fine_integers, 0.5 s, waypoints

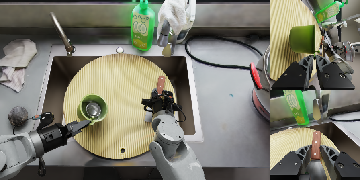R 419 -129 210, 87 -3 -49, -13 -98 -17, 26. L 271 125 280, 49 -73 -47, 2 -53 85, 3. Camera 98 -30 922, 42 0 -91, 0 -100 0
41920,-12930,20998,-26234,3087,-15483,2625,27083,12468,27965,20819,3213,5327,323

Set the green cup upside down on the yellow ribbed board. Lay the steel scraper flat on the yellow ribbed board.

41914,-12854,21002,-26207,3171,-15459,3954,27100,12353,28138,20804,3124,5361,0
